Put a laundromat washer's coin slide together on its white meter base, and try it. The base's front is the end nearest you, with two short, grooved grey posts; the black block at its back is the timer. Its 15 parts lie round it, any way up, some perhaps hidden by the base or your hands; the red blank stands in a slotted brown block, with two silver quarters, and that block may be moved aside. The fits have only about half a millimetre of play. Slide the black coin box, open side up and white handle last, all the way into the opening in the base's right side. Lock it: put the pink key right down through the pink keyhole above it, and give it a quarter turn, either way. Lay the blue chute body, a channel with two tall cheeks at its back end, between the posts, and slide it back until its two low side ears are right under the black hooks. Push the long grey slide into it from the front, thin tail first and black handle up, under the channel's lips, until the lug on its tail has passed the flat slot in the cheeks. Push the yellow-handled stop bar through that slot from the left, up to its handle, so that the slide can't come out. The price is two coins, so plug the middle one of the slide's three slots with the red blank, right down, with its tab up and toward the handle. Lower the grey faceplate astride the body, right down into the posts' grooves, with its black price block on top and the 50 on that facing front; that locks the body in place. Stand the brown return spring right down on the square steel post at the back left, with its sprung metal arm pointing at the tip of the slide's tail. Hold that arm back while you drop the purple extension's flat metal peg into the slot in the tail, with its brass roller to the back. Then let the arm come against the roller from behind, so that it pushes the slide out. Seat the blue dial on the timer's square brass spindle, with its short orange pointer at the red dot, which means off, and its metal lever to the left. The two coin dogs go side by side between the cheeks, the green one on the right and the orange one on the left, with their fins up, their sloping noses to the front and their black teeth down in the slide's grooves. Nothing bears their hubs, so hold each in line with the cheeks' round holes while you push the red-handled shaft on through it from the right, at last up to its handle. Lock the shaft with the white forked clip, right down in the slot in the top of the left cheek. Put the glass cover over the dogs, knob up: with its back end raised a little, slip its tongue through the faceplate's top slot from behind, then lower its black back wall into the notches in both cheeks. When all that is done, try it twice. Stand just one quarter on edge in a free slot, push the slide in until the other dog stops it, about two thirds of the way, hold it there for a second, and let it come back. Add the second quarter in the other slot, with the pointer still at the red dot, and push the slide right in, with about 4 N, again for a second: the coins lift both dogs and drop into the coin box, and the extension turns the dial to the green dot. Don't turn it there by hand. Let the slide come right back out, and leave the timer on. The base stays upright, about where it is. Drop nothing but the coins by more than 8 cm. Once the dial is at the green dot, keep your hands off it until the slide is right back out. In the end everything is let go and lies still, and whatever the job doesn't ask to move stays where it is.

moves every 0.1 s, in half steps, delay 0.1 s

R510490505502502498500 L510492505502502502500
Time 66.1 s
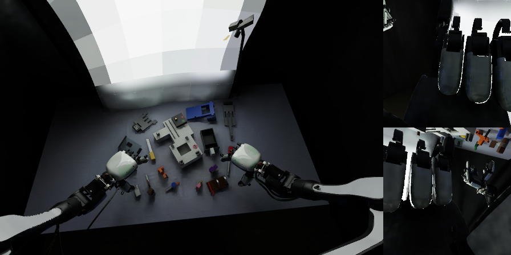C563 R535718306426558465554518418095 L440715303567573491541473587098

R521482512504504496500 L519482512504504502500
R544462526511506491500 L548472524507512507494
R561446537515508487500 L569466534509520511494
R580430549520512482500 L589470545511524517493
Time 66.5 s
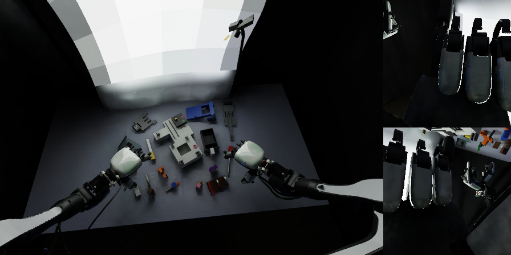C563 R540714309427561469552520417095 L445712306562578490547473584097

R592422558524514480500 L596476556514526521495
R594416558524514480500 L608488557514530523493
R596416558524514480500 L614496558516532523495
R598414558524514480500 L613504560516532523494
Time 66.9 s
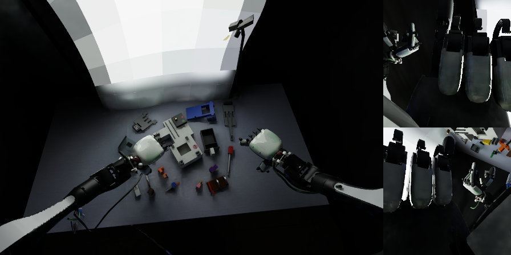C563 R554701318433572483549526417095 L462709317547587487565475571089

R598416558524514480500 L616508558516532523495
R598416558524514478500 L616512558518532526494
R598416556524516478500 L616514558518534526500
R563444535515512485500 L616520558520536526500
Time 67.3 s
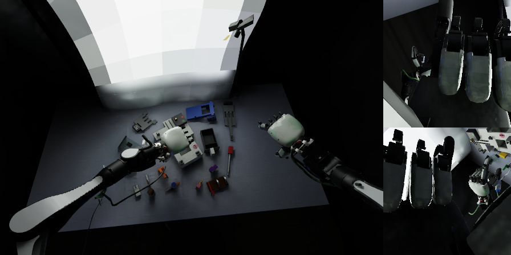C563 R571686328442581499546532417095 L481711328530595487581482555083

R529474514506506495500 L615526560520536526500
R508494503 L616536554516534523500
L618540550516534523500
L613558541512532521500
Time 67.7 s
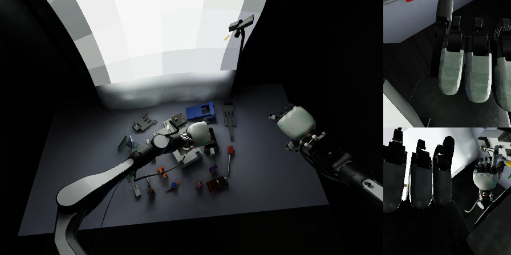C563 R577681332445584506545535417095 L501718342508600496594494533081

L607570537510530521500
L571548514503518510500
L541522495498508502500
L517502491
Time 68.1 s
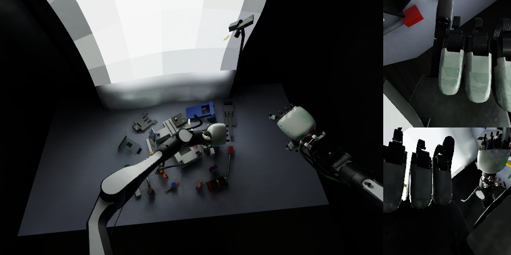C563 R577681332445584506544535417095 L515728346499600500598501519081

L502496500
L500496500
L500494500
L502496500
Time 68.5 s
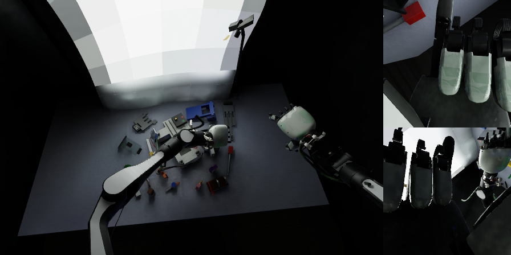C563 R577681332445584506544535417095 L515727346499600500598501520081

hold
hold
hold
L500508504
L499518510
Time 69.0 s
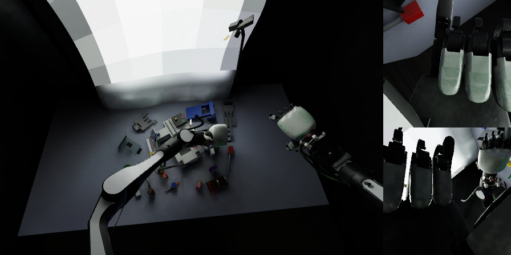C563 R577681332445584506544535417095 L515727347499600501598501520081

L496532520
L496544522
L501540516
L503530510
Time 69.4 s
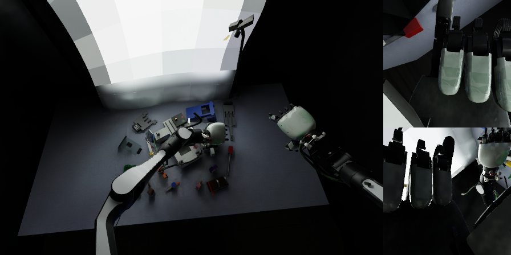C563 R577681332445584506544535417095 L513732351499600501598501521081

L506516502498500500460
L506506499500500500460
L504502498500500500460
L502502498500500500460
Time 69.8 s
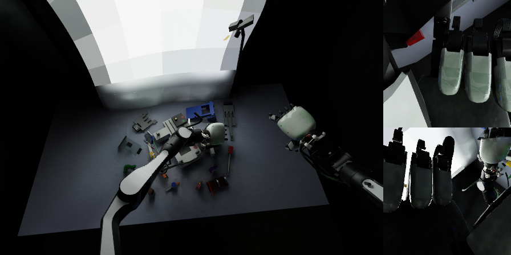C563 R577681332445584506544535417095 L513735352499600500598501521060

L502502498500500500460
L502502498500500500460
L502496502
L502490504
L502478502
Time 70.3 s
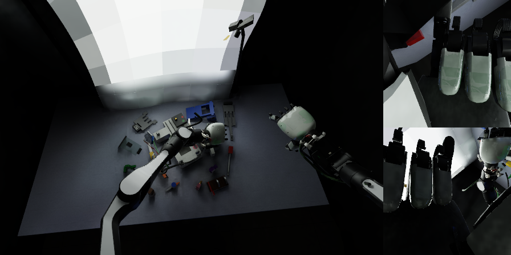C563 R577681332445584506544535417095 L513735352499600500598501521060

L500470502
L502448504
L497434508
L495452510
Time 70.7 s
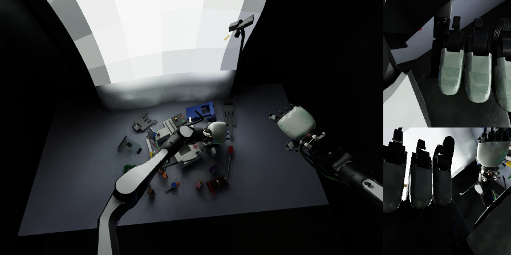C563 R577681332445584506544535417095 L515730351499600499598502521060

L495476510
L494496503
hold
hold
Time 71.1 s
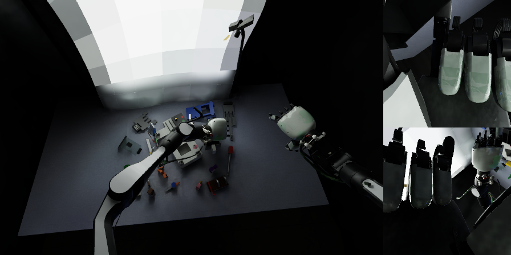C563 R577681332445584506544535417095 L514726352499600500598501521060

L500496504
L500496504
L500496502
hold
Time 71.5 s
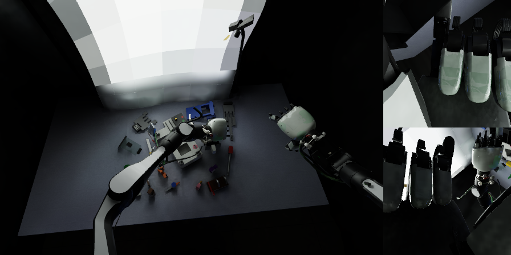C563 R577681332445584506544535417095 L514725352499600500598501521060

hold
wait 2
L506490504504494494490
L511482509507486491490
L514468519509470487490
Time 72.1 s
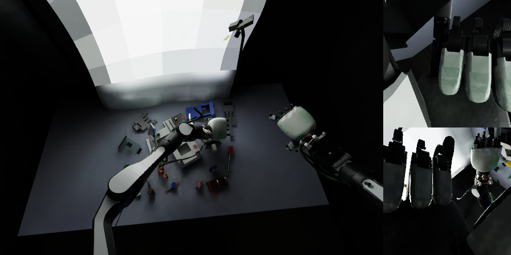C563 R577681332445584506544535417095 L514724353501600502597499524060

L516456525513458483490
L512464529511446485490
L506482527505438488490
L488516527500436498490
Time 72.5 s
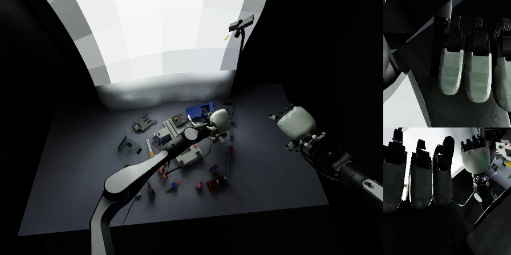C563 R577681332445584506544535417095 L516717358509599510584487552060

L474540520490434505490
L471574490470428503490
L468586473465430509490
L490556475479462506490
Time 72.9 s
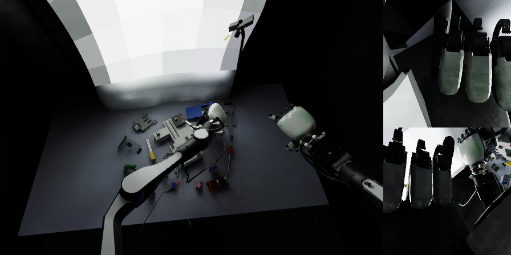C563 R577681332445584506544535417095 L509724362501600506553495584060

L509524483492488501490
L514500495
L506496500
hold
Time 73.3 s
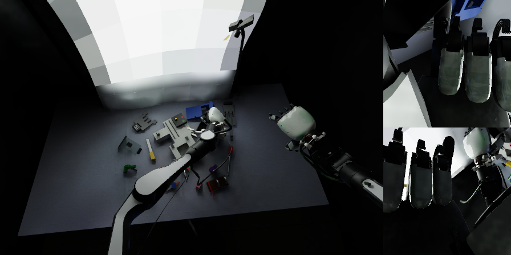C563 R577681332445584506544535417095 L509729359499600499544501590060

hold
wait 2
L500504500
L498506502
L498514502
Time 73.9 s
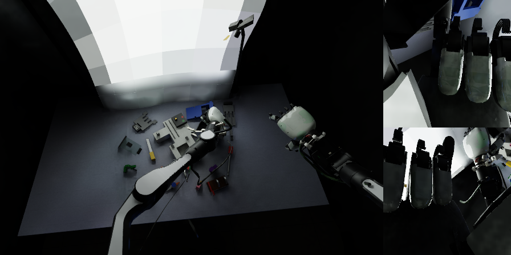C563 R577681332445584506544535417095 L508730360499600499543501590060

L500520500498500498490
L502520498
L502518500
L502516500
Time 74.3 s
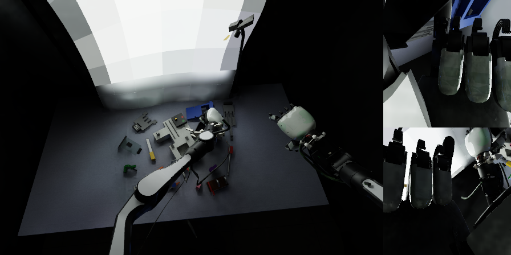C563 R577681332445584506544535417095 L507733360499600499543502590060

L502516500
L504514498
L504508498
L504504498
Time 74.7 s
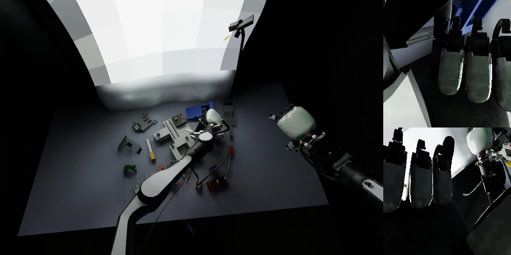C563 R577681332445584506544535417095 L507735360499600499543501590060

L502504498
L502502498
L502502496
L502502496
L502502498
hold
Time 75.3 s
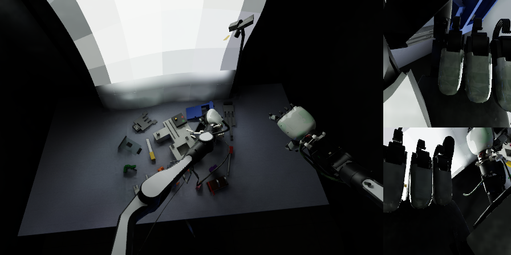C563 R577681332445584506544535417095 L508735360499600499543501590060

hold
L500502498500500498522
L500502498500500498522
L500500500500500500519
L500500500500500500511
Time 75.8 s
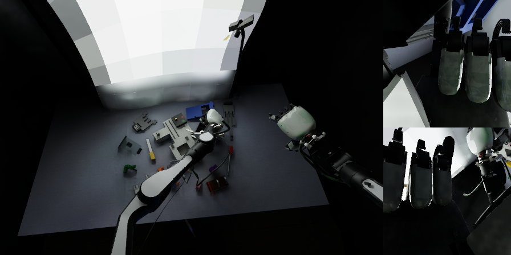C563 R577681332445584506544535417095 L508735360500600499543501590066

L500500500500500500508
L498500502500500500506
L500500500500500500505
L500500500500500500505
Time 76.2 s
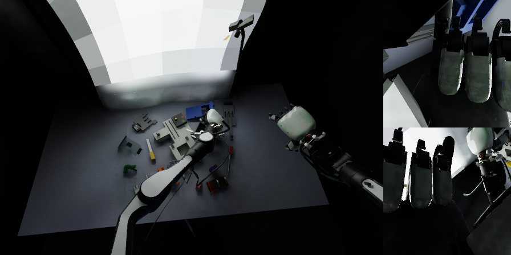C563 R577681332445584506544535417095 L508735360500600499544501590072

hold
L500494502
L500488504
L506482500
L510472499
L521456492
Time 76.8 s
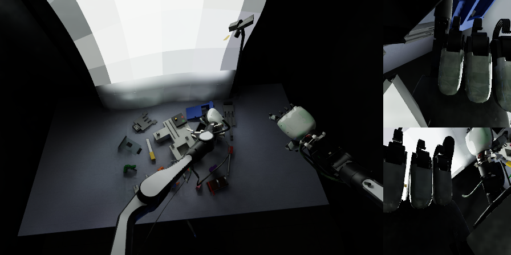C563 R577681332445584506544535417095 L509732360500600499544501590072

L529442486
L521460490
L508484495
L496502498
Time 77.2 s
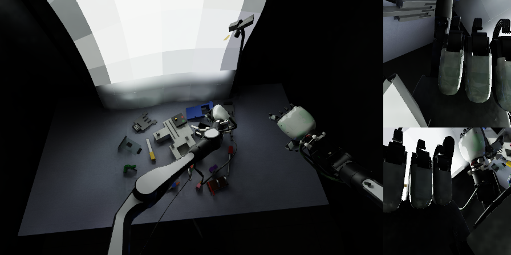C563 R577681332445584506544535417095 L514724358501600499545500589072

L492506499
L496502500
hold
hold
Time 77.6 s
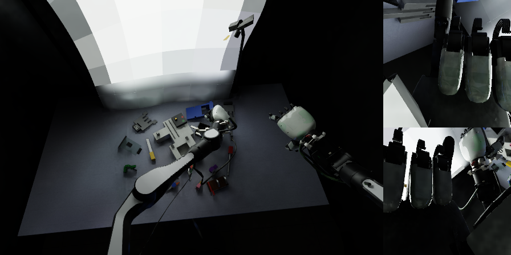C563 R577681332445584506544535417095 L513725358501600499544501590072

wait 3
R490510499498502502500 L491496507502500498500
R478522498496506506500 L485490517504500496500
R455538506491514515485 L459476535508502495500
R437554513486522523485 L440464549513504491500
R418568517483528531475 L415452559515504489500
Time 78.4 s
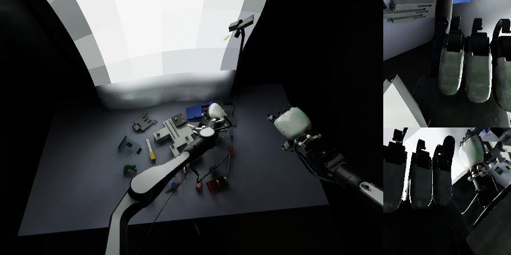C563 R575685334444582508536533413088 L509723362504600502545497589072

R402576518481530535482 L396444564517506489500
R396584519481532537474 L385442557515506489500
R394584523481534539482 L378442548515508491500
R392586525481534537477 L377444534513510491500
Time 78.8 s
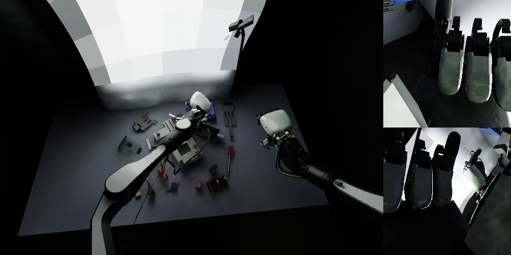C563 R561701339431570518502527404055 L490712373515598511548483586072

R389586527483534537484 L376444524512512495500
R391584529483534535487 L373450508508512497500
R393588527483534533493 L372452495506512495500
R391586527483536533500 L373462477502512494500
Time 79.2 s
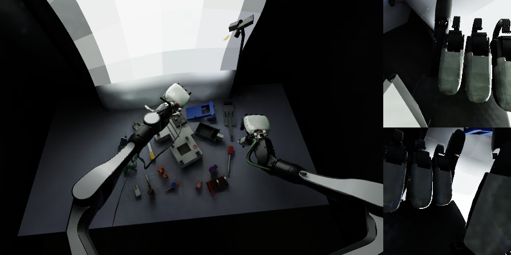C563 R546714344424558528476515404038 L471703375519597515554477581072

R393588527481536533500 L372468467500510496500
R426556518488520519500 L376484452496512502500
R459524507498504506500 L381496438492512503500
R488502503 L390506425490512503500
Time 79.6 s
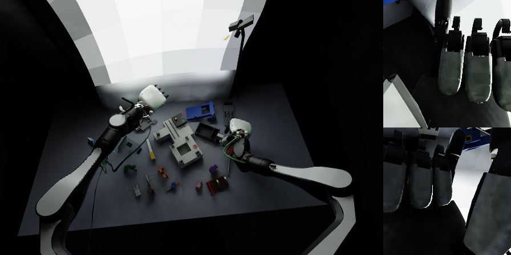C563 R531727347421548537457499410036 L449699368523597512560477576072

R503498506 L398514417488512501500
R504498504 L409522410488512501500
R502498504 L418526405488512503500
L428528396486510501500
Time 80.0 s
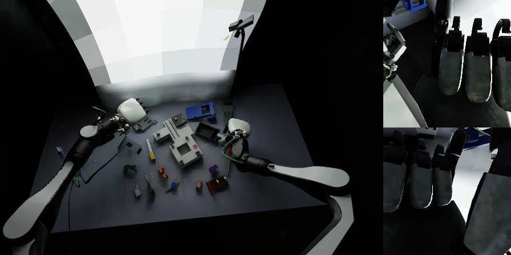C563 R531727347421549538457500410036 L430703350522598500568485572072

L437526394486510501500
L441520389486508499500
L445514389486508499500
L447502385488506499500
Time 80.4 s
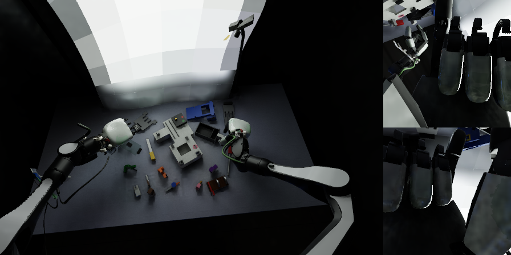C563 R531727348421548538457500410036 L421708332521597491573491568072

L447490387490502499500
L451468392494498500500
L450452398
L453428408504492504500
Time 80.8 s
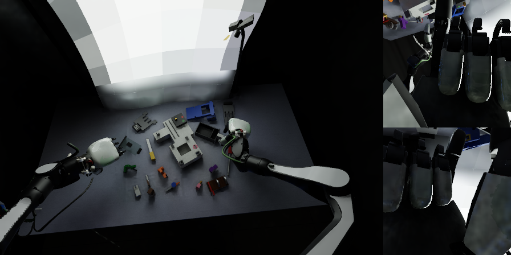C563 R531727348421548538457501410036 L411706311520597486574494566072

L457412418507488511500
L476436452507490507500
L492470481
L502494496
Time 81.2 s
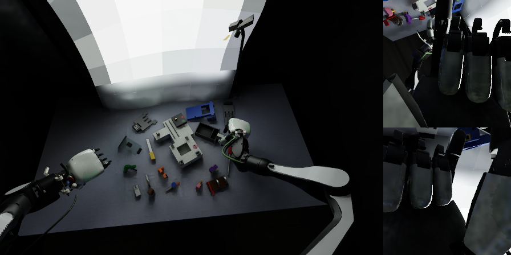C563 R531727348421548538457501410036 L404694298515598491571495570072

L504500498
hold
hold
hold
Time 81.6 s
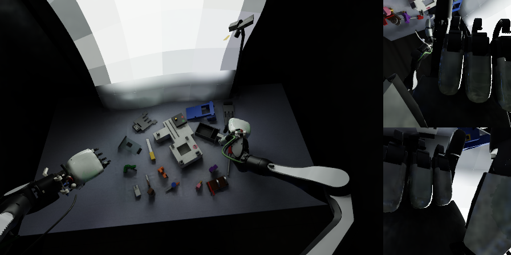C563 R531727348421548538457501410036 L404694298516598491571495570072

hold
R500514500
R498526500
R494542501
R488552503
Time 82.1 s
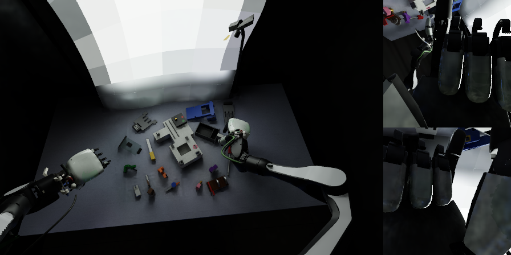C563 R531729349421548539456501410036 L404694298516598491571495570072

R486546503
R486538499
R492522497498498498465
R496512498498498498465
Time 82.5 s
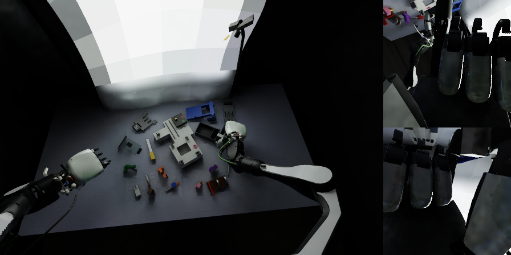C563 R529737349421548539457501410022 L404694298516598491571495570072

R500504500498500500480
R500504498498500500488
R500502498498500500488
R500502498500500500488
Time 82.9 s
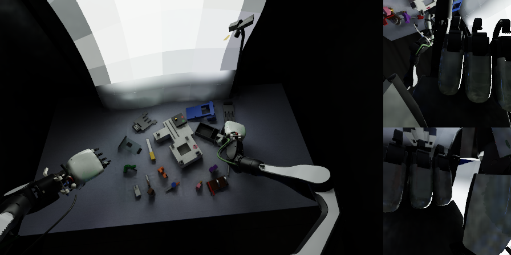C563 R529737350421548538457501410015 L404694298516598491571495570072

R500498500
R498494500
R500482500
R502472500
R502450502
R500434504
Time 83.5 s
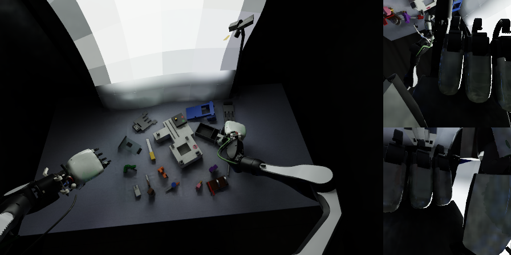C563 R529734349422551537457500410015 L404694298516598491571495570072

R501448506
R503472506
R504488504
R502494502
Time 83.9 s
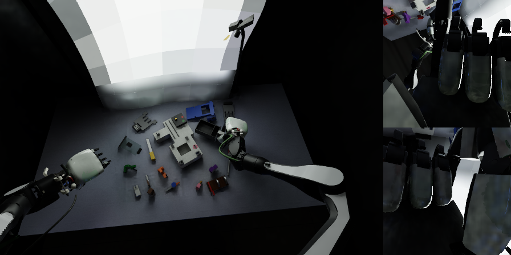C563 R529728349422550538457500410015 L404694298516598491571495570072

R500494502
R500494502
R500494502
R500496502
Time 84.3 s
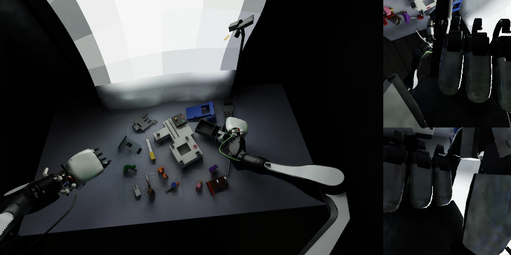C563 R529728349422549538457500410015 L404694298516598491571495570072

hold
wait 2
R507482513508498497490
R514464527515496493490
R530436547525492488490
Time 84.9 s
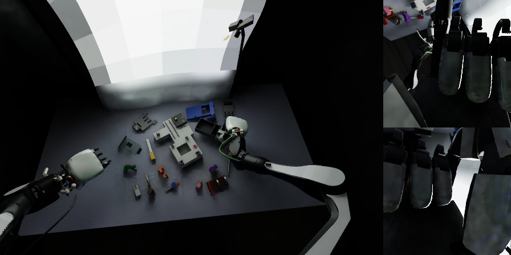C563 R529725351422549539459506409015 L404694298516598491571495570072

R541420562533490485490
R549410568540486479490
R551410566542482475490
R551418562543476469490
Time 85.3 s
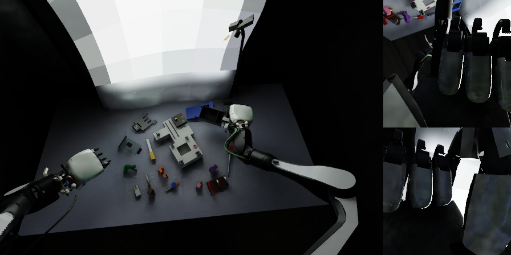C563 R535708363423548542472534410015 L404694298516598491571495570072

R554426557543474463490
R547446544540468459490
R539462533534464457490
R529488518524458456490
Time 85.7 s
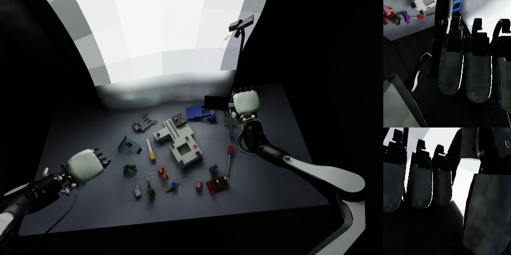C563 R539695371425555537506561421015 L404694298516598491571495570072

R521504510516454457490
R508530497501454464490
R497546488490454471490
R486560481473460484490
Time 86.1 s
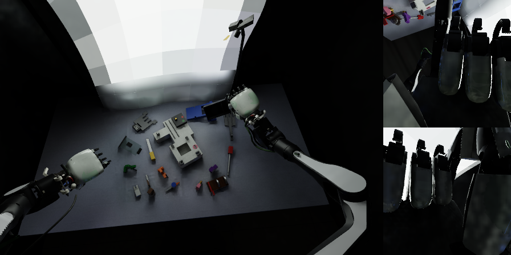C563 R538699369429570511545557432015 L404694298516598491571495570072

R476566478462466493490
R474566480454480498490
R473564482450488502490
R481570486448498504490
